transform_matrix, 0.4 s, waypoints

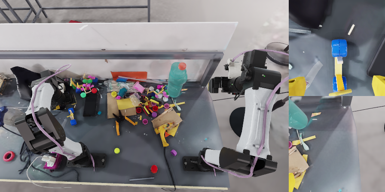R 275 -344 301, 46 1 -89, -1 -100 -2, 94. L 267 442 111, 10 13 -99, 41 -91 -8, 69. Camera -114 -22 892, 50 3 -87, 4 -100 -2
right matrix: 0.888 -0.006 0.460 0.275 -0.014 -1.000 0.014 -0.344 0.459 -0.019 -0.888 0.301; gripper: 0.094
left matrix: 0.906 0.412 0.101 0.267 0.399 -0.908 0.128 0.442 0.144 -0.076 -0.987 0.111; gripper: 0.069

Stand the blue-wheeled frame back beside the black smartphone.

right matrix: 0.888 -0.006 0.460 0.275 -0.014 -1.000 0.014 -0.344 0.460 -0.019 -0.888 0.302
left matrix: 0.901 0.420 0.106 0.267 0.405 -0.904 0.137 0.441 0.154 -0.081 -0.985 0.117; gripper: 0.070
